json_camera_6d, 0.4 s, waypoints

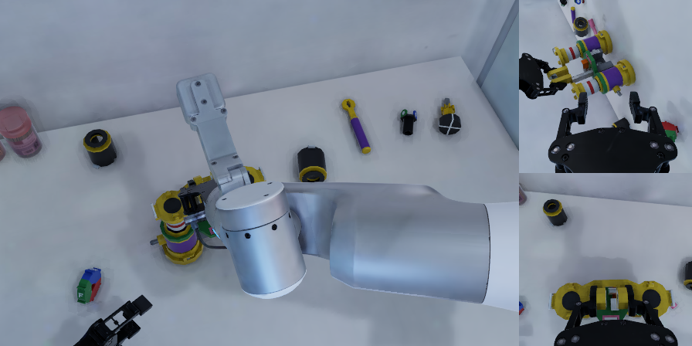R -66 14 693, -27 -17 95, 92 -32 21, 33. L -154 177 639, 56 -37 74, -39 67 63, 49. Camera 744, 0 -54 -84
{"right": {"position": [-0.066, 0.014, 0.693], "rotation": [-0.268, -0.933, -0.242, 0.925, -0.319, 0.207], "gripper": 0.033}, "left": {"position": [-0.154, 0.177, 0.639], "rotation": [0.734, 0.640, -0.229, -0.390, 0.673, 0.629], "gripper": 0.049}}

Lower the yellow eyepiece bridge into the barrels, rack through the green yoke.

{"right": {"position": [-0.067, 0.021, 0.702], "rotation": [-0.273, -0.931, -0.241, 0.923, -0.324, 0.207], "gripper": 0.000}, "left": {"position": [-0.153, 0.177, 0.639], "rotation": [0.734, 0.640, -0.228, -0.391, 0.672, 0.629], "gripper": 0.049}}
